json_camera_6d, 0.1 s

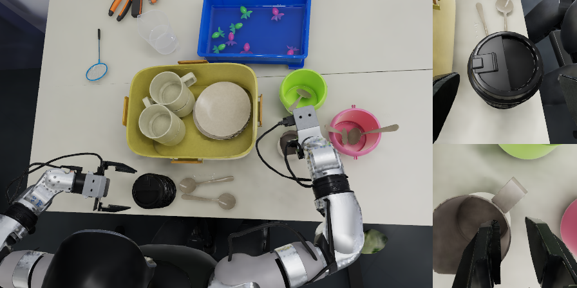R 223 -14 797, 9 -20 98, 96 -25 -14, 27. L -218 115 783, 87 19 45, -13 98 -15, 83. Camera 874, -18 -16 -97
{"right": {"position": [0.223, -0.014, 0.797], "rotation": [-0.275, -0.946, -0.172, 0.957, -0.253, -0.140], "gripper": 0.027}, "left": {"position": [-0.218, 0.115, 0.783], "rotation": [0.467, -0.074, -0.881, -0.133, 0.979, -0.153], "gripper": 0.083}}

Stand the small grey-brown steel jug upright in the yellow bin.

{"right": {"position": [0.224, -0.014, 0.801], "rotation": [-0.280, -0.945, -0.172, 0.956, -0.258, -0.139], "gripper": 0.024}, "left": {"position": [-0.218, 0.115, 0.783], "rotation": [0.467, -0.075, -0.881, -0.133, 0.979, -0.154], "gripper": 0.083}}
